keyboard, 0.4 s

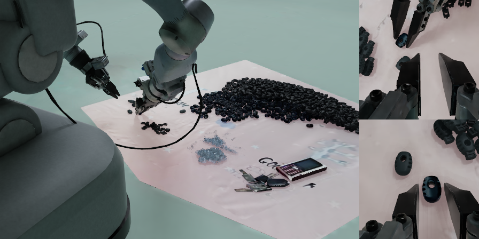R -150 701 1370, -38 72 57, 83 -1 56, 23. L -225 622 1345, 68 73 -9, -29 15 -95, 16. Camera 711, 0 47 88, 100 1 0

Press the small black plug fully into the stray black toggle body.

-
